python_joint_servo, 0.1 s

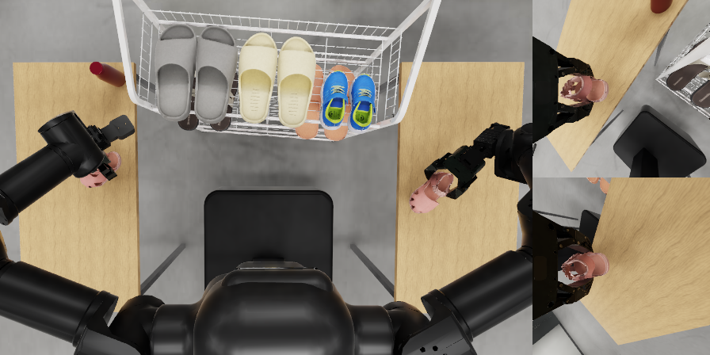R joints -89 -59 155 -61 170 52 -52, 209 -492 2, -51 12 -85, -69 -65 32, 55. L joints -102 65 -146 -104 53 57 -27, 268 491 1, -23 17 -96, -80 -59 9, 55. Camera 301 7 1109, -6 1 -100, 1 -100 -1
right.servo_j([-1.558, -1.037, 2.710, -1.066, 2.965, 0.912, -0.907])
right.gripper.move(0.055)
left.servo_j([-1.776, 1.140, -2.544, -1.813, 0.917, 1.003, -0.476])
left.gripper.move(0.055)

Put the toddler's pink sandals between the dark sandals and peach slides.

right.servo_j([-1.563, -1.032, 2.723, -1.065, 2.961, 0.913, -0.899])
right.gripper.move(0.040)
left.servo_j([-1.824, 1.116, -2.611, -1.891, 0.794, 0.951, -0.522])
left.gripper.move(0.040)
